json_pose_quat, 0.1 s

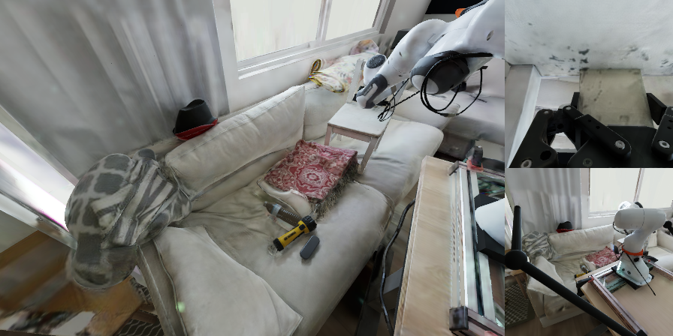R 437 -749 348, -6 -69 -72, 100 -6 -2, 85. Camera 322 482 825, 48 -54 -69, -78 -62 -7
{"arm": {"position": [0.437, -0.749, 0.348], "rotation": [0.248, 0.673, 0.638, -0.279], "gripper": 0.085}}

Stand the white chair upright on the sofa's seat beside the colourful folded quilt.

{"arm": {"position": [0.442, -0.761, 0.338], "rotation": [0.288, 0.646, 0.633, -0.315], "gripper": 0.045}}
